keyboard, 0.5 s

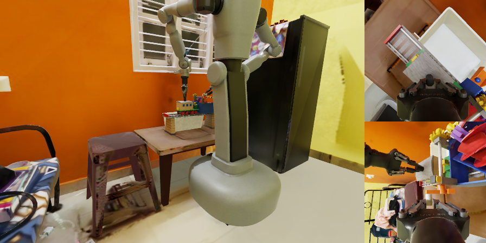R 194 125 1408, -82 53 -19, 48 83 27, 16. L 24 170 1451, 2 100 -3, 25 3 97, 20. Camera 450, 0 25 97, 100 -1 0

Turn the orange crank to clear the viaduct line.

R> a9 f9 s5 x16 L> x20
